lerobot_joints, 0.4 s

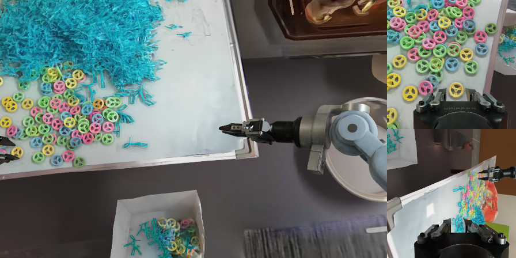R joints -20 32 -26 94 -44 41 -4, 498 -77 100, 28 86 -43, 3 44 90, 23. L joints 149 29 -97 -57 -36 1 65, 529 450 17, 9 -34 -94, -97 -26 0, 37. Camera 134 39 1158, 33 -4 -94, -11 -99 0
{"right_j1.pos": -20.1, "right_j2.pos": 31.8, "right_j3.pos": -25.9, "right_j4.pos": 94.3, "right_j5.pos": -44.0, "right_j6.pos": 41.2, "right_j7.pos": -4.2, "right_grip.pos": 22, "left_j1.pos": 149.4, "left_j2.pos": 29.2, "left_j3.pos": -96.9, "left_j4.pos": -57.3, "left_j5.pos": -35.6, "left_j6.pos": 0.9, "left_j7.pos": 65.4, "left_grip.pos": 35}

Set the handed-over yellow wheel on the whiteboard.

{"right_j1.pos": -20.1, "right_j2.pos": 31.8, "right_j3.pos": -25.9, "right_j4.pos": 94.3, "right_j5.pos": -44.0, "right_j6.pos": 41.2, "right_j7.pos": -4.2, "right_grip.pos": 22, "left_j1.pos": 150.0, "left_j2.pos": 29.6, "left_j3.pos": -96.9, "left_j4.pos": -56.8, "left_j5.pos": -35.7, "left_j6.pos": 0.6, "left_j7.pos": 65.0, "left_grip.pos": 34}
